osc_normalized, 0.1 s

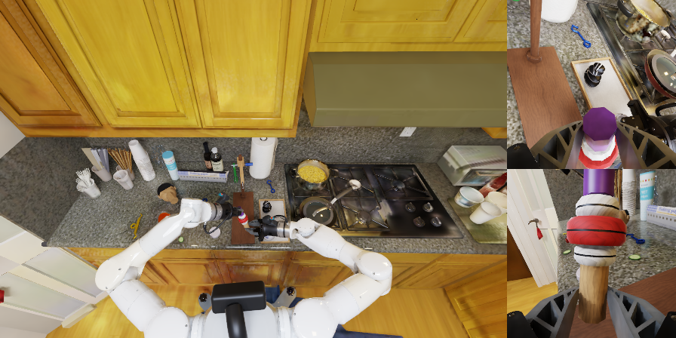R 442 -28 109, 28 93 -26, 92 -33 -20, 23. L 474 4 201, 39 -62 -69, -47 -77 43, 25. Camera -87 -37 1111, 67 -4 -74, -6 -100 -1

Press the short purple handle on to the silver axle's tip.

[0.001, 0.001, 0.004, 0.000, 0.000, 0.000, 1.00, 0.002, 0.000, 0.001, 0.000, 0.000, 0.000, 1.00]
